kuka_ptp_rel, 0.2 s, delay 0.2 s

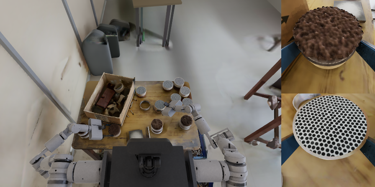R joints -58 74 61 -75 46 59 -28, 576 -153 79, 46 48 -74, 72 -69 0, 86. L joints -92 -47 126 -107 -78 47 59, 371 271 74, 16 -76 -63, -98 -21 0, 88. Camera -121 28 1362, 55 0 -84, -1 -100 -1

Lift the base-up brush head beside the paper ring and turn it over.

R: PTP_REL {A1 0.32, A2 -1.71, A3 0.58, A4 -1.64, A5 1.43, A6 1.44, A7 0.15}
R: GRIP(82.3)
L: PTP_REL {A1 -3.51, A2 -0.65, A3 1.81, A4 0.45, A5 -1.71, A6 4.27, A7 2.30}
L: GRIP(83.7)
